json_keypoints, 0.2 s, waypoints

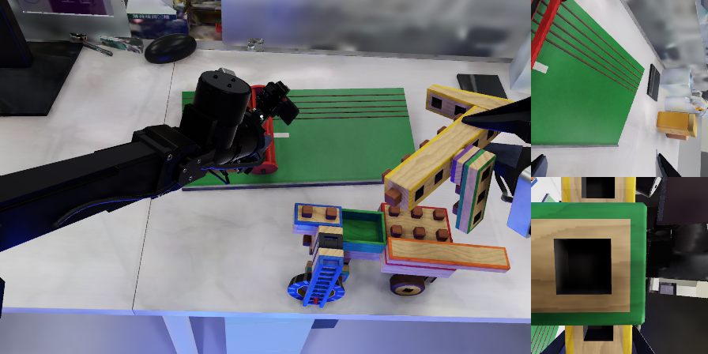R 343 -220 316, 42 86 -30, 23 22 95, 31. L 469 -9 162, 71 -52 -48, 22 -48 85, 66. Camera -10 8 700, 57 0 -82, 7 -100 5
{"right": {"points": [292.8, -323.0, 351.6, 337.2, -225.8, 291.2, 348.8, -214.5, 339.8]}, "left": {"points": [384.0, 53.4, 219.0, 478.3, -29.9, 198.3, 459.4, 11.4, 125.1]}}

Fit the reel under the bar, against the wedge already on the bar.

{"right": {"points": [291.7, -321.5, 351.8, 338.0, -219.4, 307.9, 342.6, -215.3, 326.9]}, "left": {"points": [386.5, 32.0, 198.4, 478.9, -39.4, 146.8, 457.7, 25.8, 92.6]}}
